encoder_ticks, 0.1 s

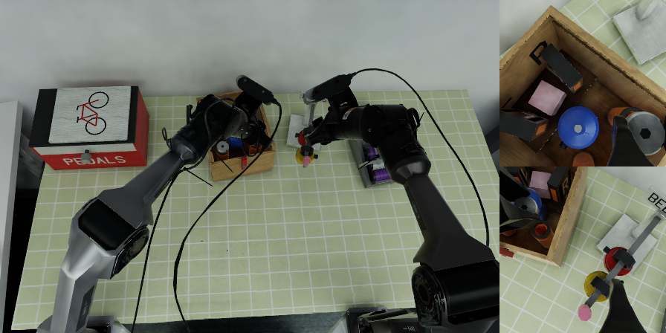R joints 8 90 -76 11 48 -25, 405 -209 224, 49 20 -85, 45 -89 5, 36. L joints -41 127 -117 -1 53 1, 439 -65 156, 38 -33 -86, -65 -76 0, 29. Camera -1 -7 909, 41 -6 -91, -5 -100 4
2137,3076,1181,2173,2597,1762,36,1581,3488,714,2041,2656,2063,29

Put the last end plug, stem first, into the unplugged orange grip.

2137,3076,1181,2173,2597,1762,35,1568,3492,726,2047,2640,2058,18
